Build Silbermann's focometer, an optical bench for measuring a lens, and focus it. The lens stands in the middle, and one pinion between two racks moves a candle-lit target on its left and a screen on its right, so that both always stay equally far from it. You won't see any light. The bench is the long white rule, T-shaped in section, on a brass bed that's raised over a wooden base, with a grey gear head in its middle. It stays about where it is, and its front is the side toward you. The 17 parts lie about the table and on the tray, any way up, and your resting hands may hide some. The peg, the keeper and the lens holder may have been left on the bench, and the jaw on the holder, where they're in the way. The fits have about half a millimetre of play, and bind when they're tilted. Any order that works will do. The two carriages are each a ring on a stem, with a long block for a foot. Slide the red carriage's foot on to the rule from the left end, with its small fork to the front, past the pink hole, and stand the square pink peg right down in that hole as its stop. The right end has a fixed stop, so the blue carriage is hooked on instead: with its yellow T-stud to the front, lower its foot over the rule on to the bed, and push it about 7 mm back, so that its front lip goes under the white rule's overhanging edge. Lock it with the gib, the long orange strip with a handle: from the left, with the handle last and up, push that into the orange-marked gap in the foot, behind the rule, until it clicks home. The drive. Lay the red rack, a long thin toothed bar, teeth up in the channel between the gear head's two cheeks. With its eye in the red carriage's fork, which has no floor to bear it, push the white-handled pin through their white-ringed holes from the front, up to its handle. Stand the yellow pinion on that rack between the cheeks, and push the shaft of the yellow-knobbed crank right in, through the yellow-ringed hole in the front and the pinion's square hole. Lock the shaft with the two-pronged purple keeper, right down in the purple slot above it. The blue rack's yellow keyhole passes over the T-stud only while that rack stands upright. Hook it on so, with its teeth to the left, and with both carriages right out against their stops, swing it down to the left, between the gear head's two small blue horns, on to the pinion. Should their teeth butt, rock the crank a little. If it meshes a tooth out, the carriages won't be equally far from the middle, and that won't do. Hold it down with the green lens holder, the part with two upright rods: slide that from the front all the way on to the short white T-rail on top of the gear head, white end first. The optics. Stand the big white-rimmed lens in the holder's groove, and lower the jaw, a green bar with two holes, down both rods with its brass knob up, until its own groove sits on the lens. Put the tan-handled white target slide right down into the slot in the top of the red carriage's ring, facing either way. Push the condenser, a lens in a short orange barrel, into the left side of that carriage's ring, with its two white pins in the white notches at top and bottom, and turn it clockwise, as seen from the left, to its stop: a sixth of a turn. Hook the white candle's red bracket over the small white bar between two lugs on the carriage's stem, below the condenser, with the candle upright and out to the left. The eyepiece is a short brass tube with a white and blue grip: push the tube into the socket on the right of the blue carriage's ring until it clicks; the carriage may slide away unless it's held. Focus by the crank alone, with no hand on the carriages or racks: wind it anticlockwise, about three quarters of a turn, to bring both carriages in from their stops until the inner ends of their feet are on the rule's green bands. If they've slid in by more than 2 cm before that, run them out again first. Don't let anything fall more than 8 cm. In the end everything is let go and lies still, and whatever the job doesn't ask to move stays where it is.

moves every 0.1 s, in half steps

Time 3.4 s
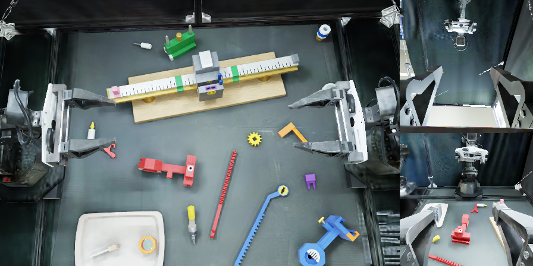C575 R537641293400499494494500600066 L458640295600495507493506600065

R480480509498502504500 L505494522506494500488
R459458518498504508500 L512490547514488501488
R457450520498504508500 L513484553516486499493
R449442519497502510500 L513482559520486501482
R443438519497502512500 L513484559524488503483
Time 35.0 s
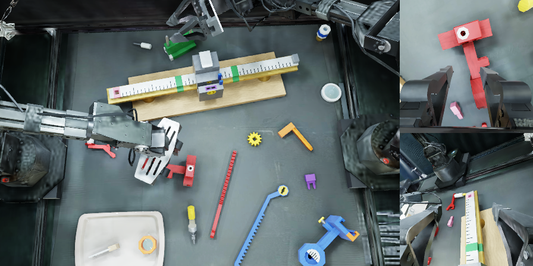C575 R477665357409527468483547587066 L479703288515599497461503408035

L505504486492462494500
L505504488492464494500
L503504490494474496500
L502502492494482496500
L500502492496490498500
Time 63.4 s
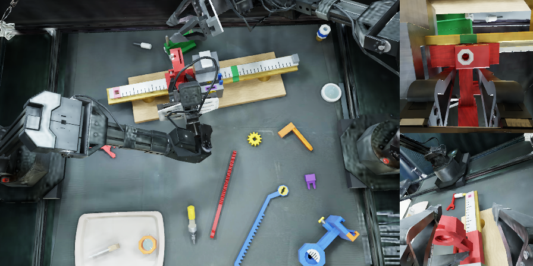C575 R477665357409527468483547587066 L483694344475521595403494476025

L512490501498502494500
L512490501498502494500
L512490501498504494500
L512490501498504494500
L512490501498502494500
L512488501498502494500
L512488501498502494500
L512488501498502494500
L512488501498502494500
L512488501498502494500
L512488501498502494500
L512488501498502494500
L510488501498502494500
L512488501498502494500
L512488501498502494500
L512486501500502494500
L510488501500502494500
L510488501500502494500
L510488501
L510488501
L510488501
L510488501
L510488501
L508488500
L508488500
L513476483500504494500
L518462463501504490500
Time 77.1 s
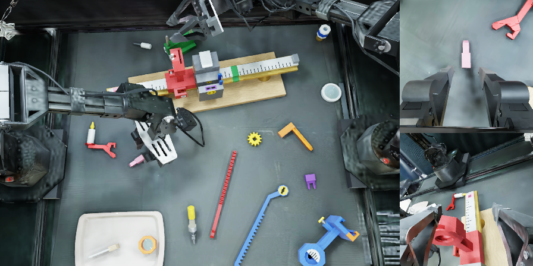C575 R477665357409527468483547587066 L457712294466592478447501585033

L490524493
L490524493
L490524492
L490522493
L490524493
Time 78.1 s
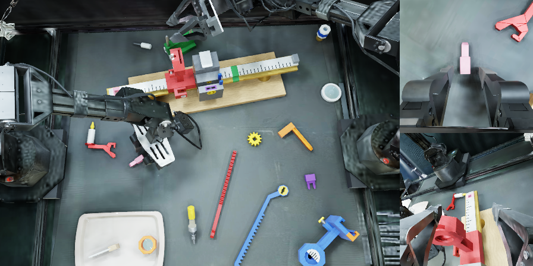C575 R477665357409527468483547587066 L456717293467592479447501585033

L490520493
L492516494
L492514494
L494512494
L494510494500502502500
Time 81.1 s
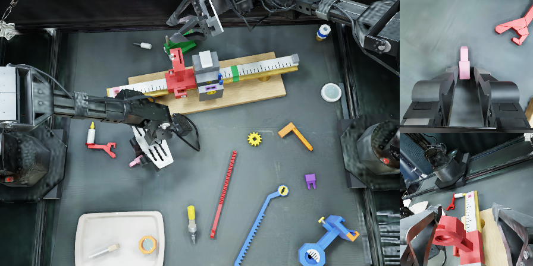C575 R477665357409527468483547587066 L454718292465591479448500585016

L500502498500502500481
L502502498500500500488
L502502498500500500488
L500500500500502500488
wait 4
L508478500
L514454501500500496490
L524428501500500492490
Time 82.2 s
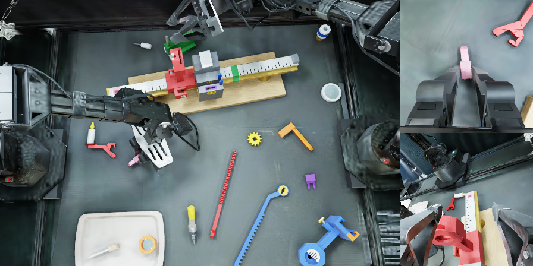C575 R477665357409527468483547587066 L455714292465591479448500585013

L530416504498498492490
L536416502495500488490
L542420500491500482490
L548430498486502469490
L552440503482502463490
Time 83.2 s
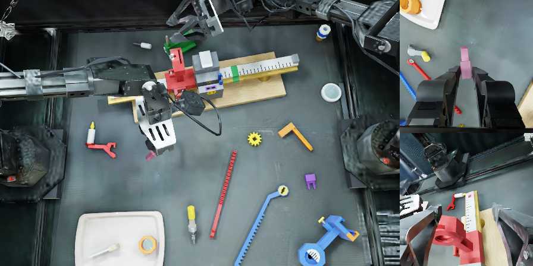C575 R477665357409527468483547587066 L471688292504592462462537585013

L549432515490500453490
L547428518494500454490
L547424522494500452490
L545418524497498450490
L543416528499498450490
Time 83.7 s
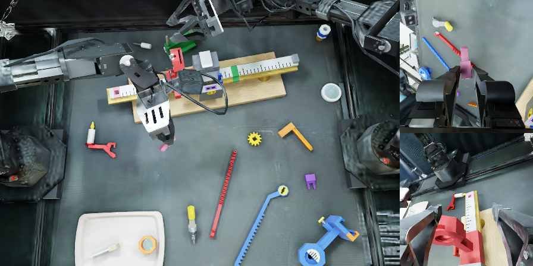C575 R477665357409527468483547587066 L480673295534584458480551584013

L539414530503496450490
L536412532504496452490
L532410534506496452490
L528408535506496452490
L524404537508494452490
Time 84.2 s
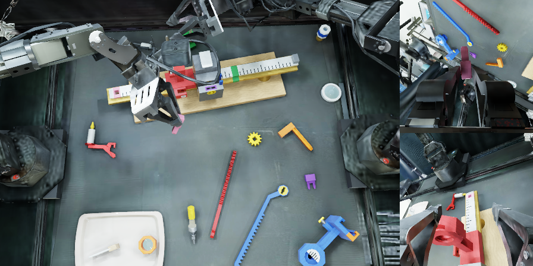C575 R477665357409527468483547587066 L486655301561569461497550586013

L520404541510492452490
L516402541512492453490
L512402543512492455490
L502418546514490461490
L493434552516488465490
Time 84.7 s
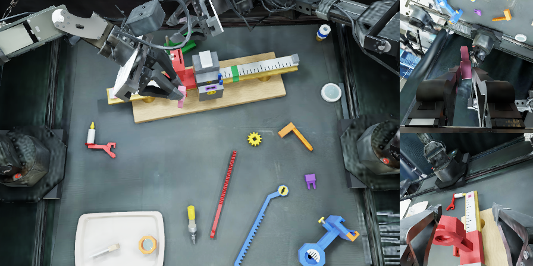C575 R477665357409527468483547587066 L488636308582549471509539592013

L479476559515488475490
L467510566515488483490
L473520553508490490490
L472532545508490496490
L468542542508490498490
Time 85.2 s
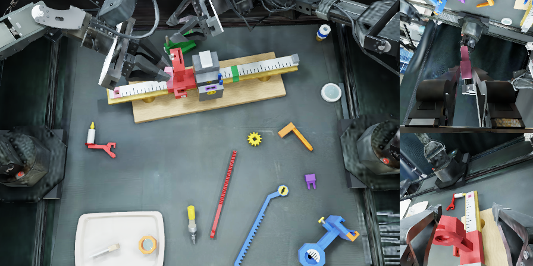C575 R477665357409527468483547587066 L481639318588544481507528596013

L462552548508490498490
L472536541506492498490
L470538539506492500490
L462544536506492500490
L454554544508488500490
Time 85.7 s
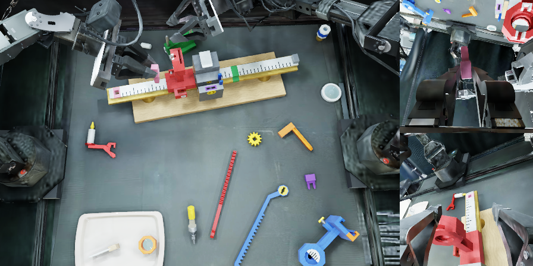C575 R477665357409527468483547587066 L473650325588546488502521598013

L466538534506490500490
L464538530506490498490
L459546528506492498490
L448556533506488500490
L463540528504490500490
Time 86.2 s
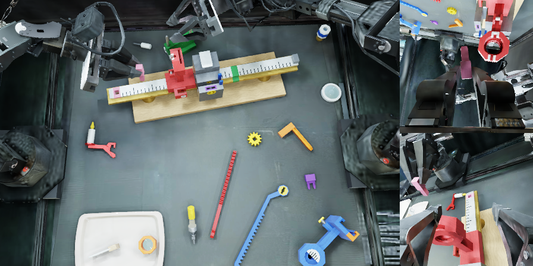C575 R477665357409527468483547587066 L463660330588548496497514599013

L463540522504490500490
L457548520506490500490
L445556523508488502490
L459540520504488500490
L459542514504488500490
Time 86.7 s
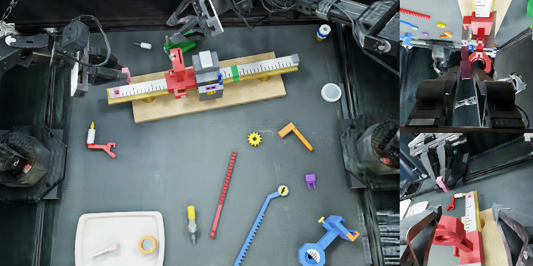C575 R477665357409527468483547587066 L453670333587549504491507599013

L453550512506488502490
L445558513508486502490
L461540512504488502490
L470540508500490502490
L476540505500492502490
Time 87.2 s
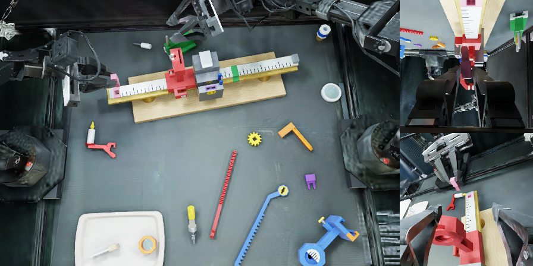C575 R477665357409527468483547587066 L444679333585551512486500599013

L474540505498492500490
L478536505498492500490
L484528505496494500490
L490526503496494500490
L494524504496496500490
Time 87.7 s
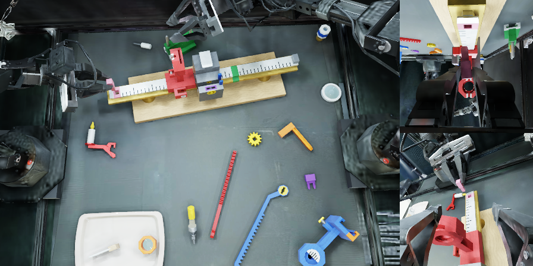C575 R477665357409527468483547587066 L441685333585551516483498599013

L496524504496496500490
L494524506494496500490
L496520506494496500490
L496518506494496500490
L498516506
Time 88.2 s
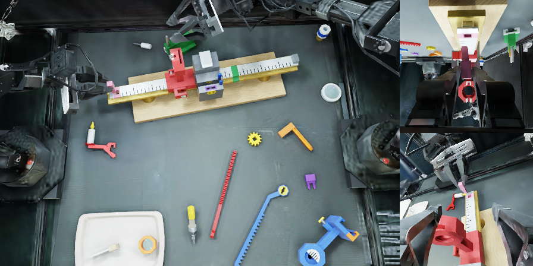C575 R477665357409527468483547587066 L440688333584551516483498598013

L498514504496496500490
L498508504
L500506504
L500504506
L500506502
L500504504
L500504504
L500506502
L500506502
L500506502
L500504504
L500504504
L500506502
L500506502
L500504504
L500504504
L500504504
L500504504
L500504504
L500506502
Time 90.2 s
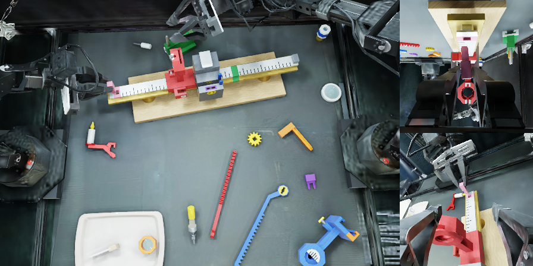C575 R477665357409527468483547587066 L440689334584551517482498598013

L500504504
L500502504
hold
hold
hold
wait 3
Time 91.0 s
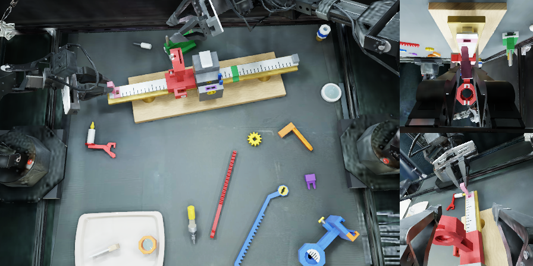C575 R477665357409527468483547587066 L440689334584551516481499598013

hold
hold
L502504500504500500490
L504510498506500500490
L504510496
L504514492504502500490
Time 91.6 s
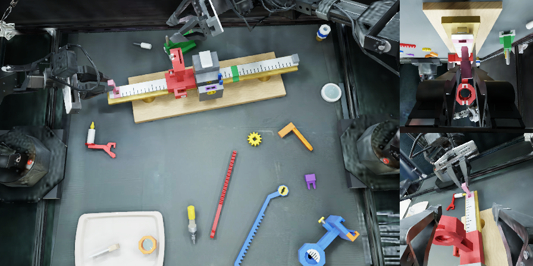C575 R477665357409527468483547587066 L440690335584550519480496598013

L506512492508504500490
L506510492506502500490
L506504492
L503504490
L501504490
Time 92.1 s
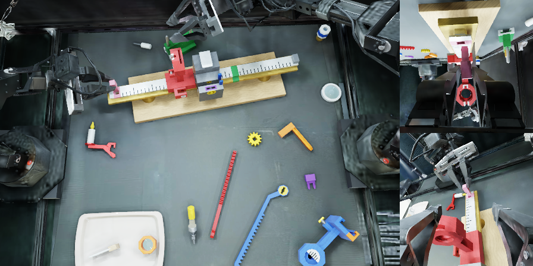C575 R477665357409527468483547587066 L441691335584549521480492598013

L503504490
L503504490
L503504490
L503504490
L500504492
L503502490
L501504488
L503504490
L503504490
L501504490
L501502490
L503504490
L501504490
L501504490
L501502490
L503504490
L501504490
L501504490
L501504490
L503504490
L501504490
L500504492
L503504490
L501506488
L499506486500502504490
L501506488
L503504490
L503504490
L502502492
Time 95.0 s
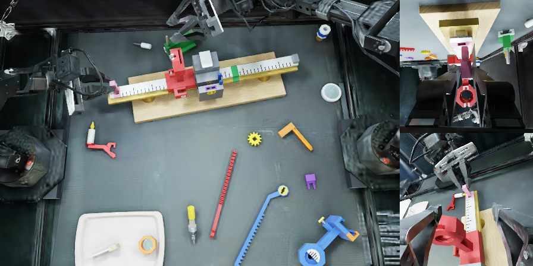C575 R477665357409527468483547587066 L441691335584551521480492598013

L502502492
L502502492
L502502492
L503502490
L502502492
L502502492
L502500492
L502502492
L502502492
L502502494
L502500492
L502502492
L502502494
L502500492
L502500492
L502500492
L502502492
L502500492
L500502492
L502500494
L502500492
L500502492
L500502492
L501504488
L501506484500504500490
L501504484
L503500488502504500490
L502500492
L502500492
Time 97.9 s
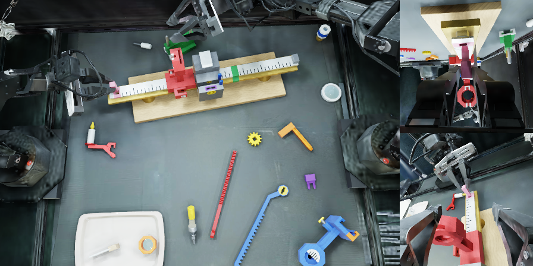C575 R477665357409527468483547587066 L441691335584550521481491598013

L503502490
L503502490
L503502490
L503502490
L501502490
L501502490
L501504490
L501504490
L501502490
L501502490
L501502490
L502504492
L502504492
L501504490
L500504492
L500502494
L500502492
L500502494
L500502494
L500502494
L500502494
L500502494
L500502494
L500508494498500500490
L498514492496500502490
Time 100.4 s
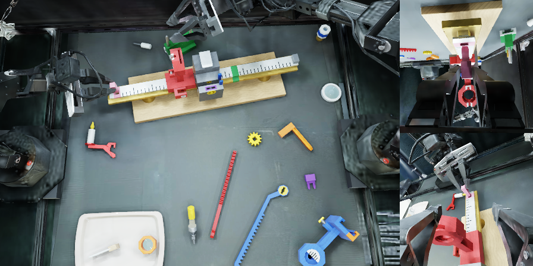C575 R477665357409527468483547587066 L441691334584550520482491598013

L498514492
L498514494
L500514494
L500516494
L500518492
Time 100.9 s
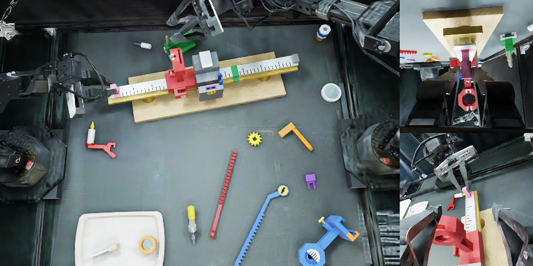C575 R477665357409527468483547587066 L441694334584551520481492598013

L500520492
L502520492
L502516492
L500514492
L500514492500502498490
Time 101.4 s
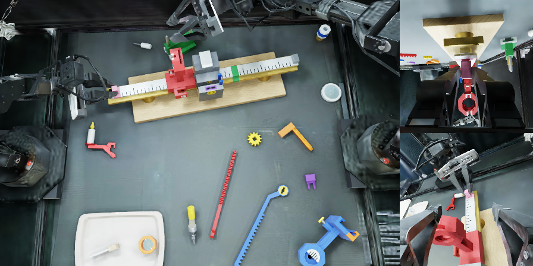C575 R477665357409527468483547587066 L441697334584551520481491598013

L502512492
L502510492
L500500500500500500490
hold
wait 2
L500502500500500500532
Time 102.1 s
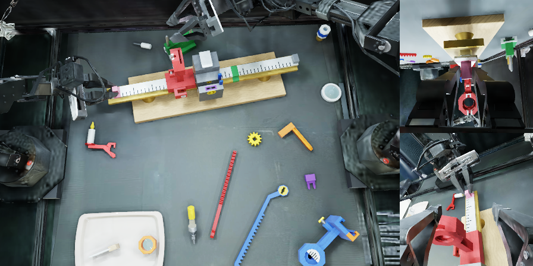C575 R477665357409527468483547587066 L441697334584550521481491598016

L500500498500500500532
L500502498500500500524
L502500498500500500505
hold
hold
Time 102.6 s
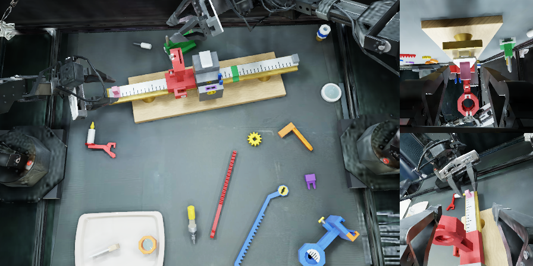C575 R477665357409527468483547587066 L441697334584550521480491598043

hold
hold
hold
hold
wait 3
L486492497
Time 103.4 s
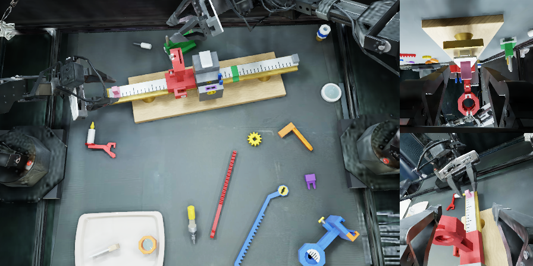C575 R477665357409527468483547587066 L441697334584550521481491598043

L472484495
L464476496500502500500
L466474496500506502500
L489478483498518506505
L509480476498526508505
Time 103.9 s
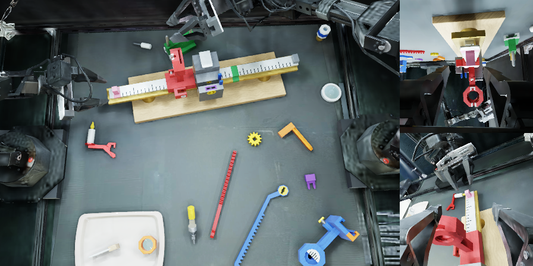C575 R477665357409527468483547587066 L436692331585551514488493599046

L531486474495534512508
L546492470493538516505
L556492467495540518508
L560490469499540520506
L564486467503538520506
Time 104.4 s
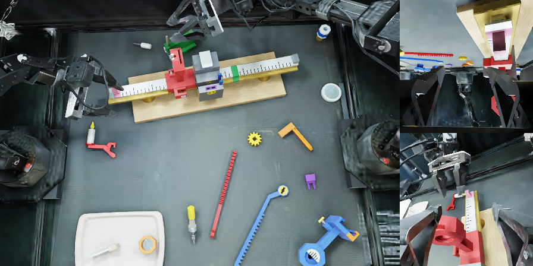C575 R477665357409527468483547587066 L447690322578561487517499599058

L566484465507538520500
L545488480507526512500
L543490476507524510500
L550490470507524514500
L546490470505520512500
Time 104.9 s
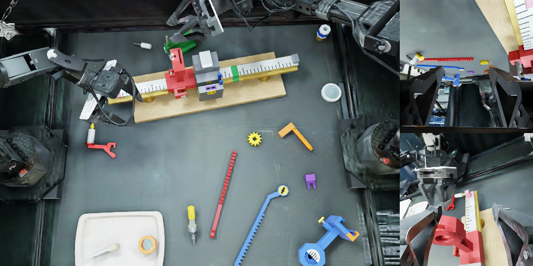C575 R477665357409527468483547587066 L458688314566570473539500592060

L538494458503520514500
L531500451503520518500
L528500453503518514500
L519506445501518516500
L513510443499514520500
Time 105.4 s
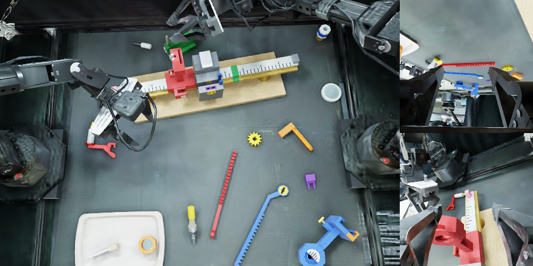C575 R477665357409527468483547587066 L462689301551578464550507586060

L511510440499514520500
L507512436501516520500
L503512434503516522500
L501512436505514520500
L499512436507514520500
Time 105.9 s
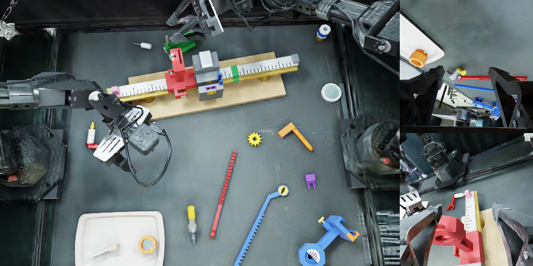C575 R477665357409527468483547587066 L461693285531585458557518580060

L495514434511514521500
L495512438511514519500
L493510434513514517500
L491512433517514517500
L491510435517514515500
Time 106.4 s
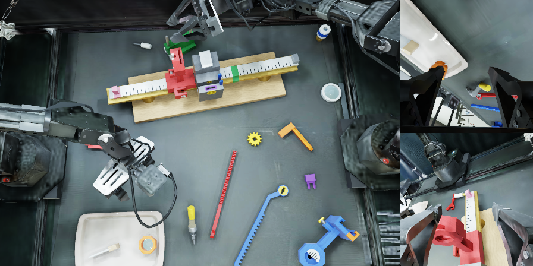C575 R477665357409527468483547587066 L457697269511592463561523576060

L489510433519514513500
L489510433521512511500
L487510435522512509500
L487506433524512503500
L485506431526510501500
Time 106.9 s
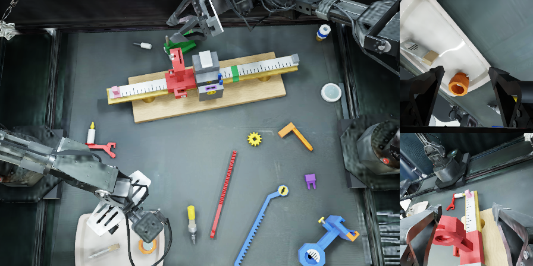C575 R477665357409527468483547587066 L451700254498598478564518575060

L485506431526510499500
L496500456516508497500
L500498464512508493500
L504498468512504493500
L500498464512504493500
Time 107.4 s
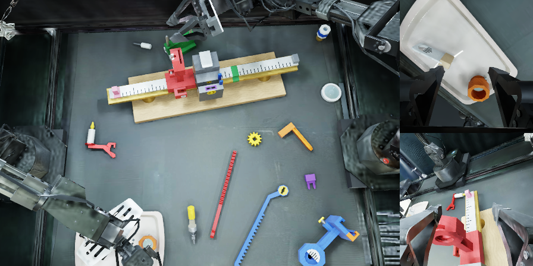C575 R477665357409527468483547587066 L447702244496600492567509573060

L500496466510504493500
L503496472508504492500
L507496478504504494500
L509494480504502492500
L509494482504502492500
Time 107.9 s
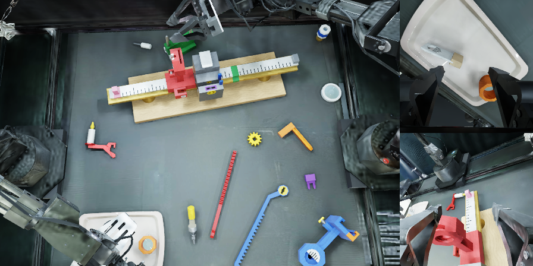C575 R477665357409527468483547587066 L444702239497600498569503572060

L507494480504502492500
L509494480502502492500
L509494482502502494500
L513492489
L512492491
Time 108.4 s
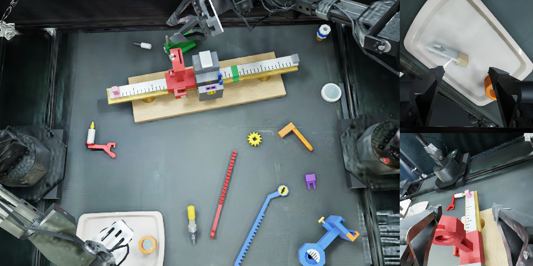C575 R477665357409527468483547587066 L443703237498600502570500571060

L514492493498500494500
L514492495498500494500
L514492493496500494500
L514492495
L514492493496500494500
L512492495
L514492495
L514492495
L514492495
L514492495
L512492495
L512492497
L514492495
L512492495
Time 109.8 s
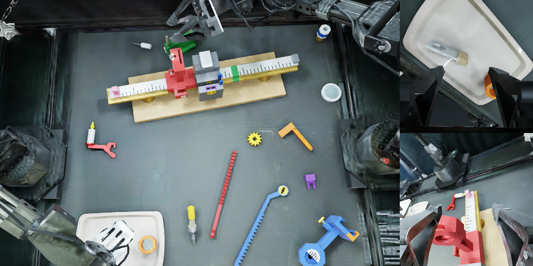C575 R477665357409527468483547587066 L444703237499600501570500571060

L512492497
L510492497
L512492497
L510492497
L510492497
L512492497
L512492497
L510492497
L512492497
L530490498
L550488501498498496500
L566490503
L574490506
L556492505
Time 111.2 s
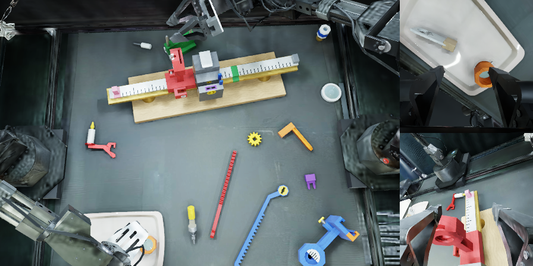C575 R477665357409527468483547587066 L452702236499600501570500571060

L550492505
L548492502
L550492503
L538494504
L532498506
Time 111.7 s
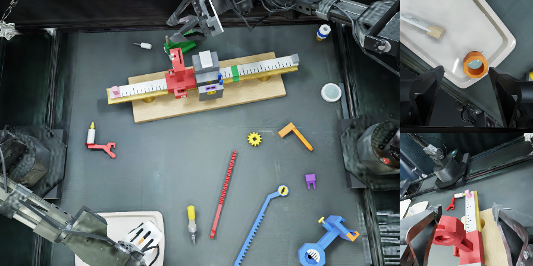C575 R477665357409527468483547587066 L459702236499600501570500571060

L530500504
L530500504
L526498503
L520502505
L514506507
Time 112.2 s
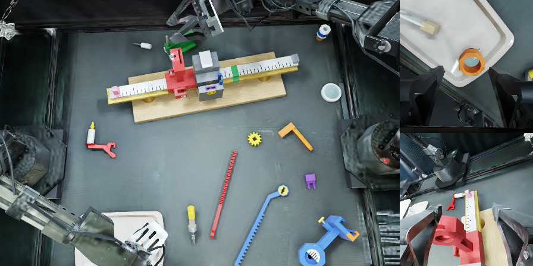C575 R477665357409527468483547587066 L461703236499600501570500572060

L514502507
L512500507
L514496505
L512496505
L512494507
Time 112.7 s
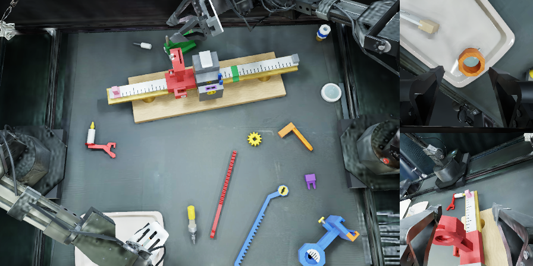C575 R477665357409527468483547587066 L462704236499600501570500571060

L516492505
L514492503
L514492505
L514494505
L516492505498500494500
L514494503
L514492505
L512492505
L512492505
L512492505
L512492505
L510492503
L510492503
L510492503
L510492503
L510494505
L510492503
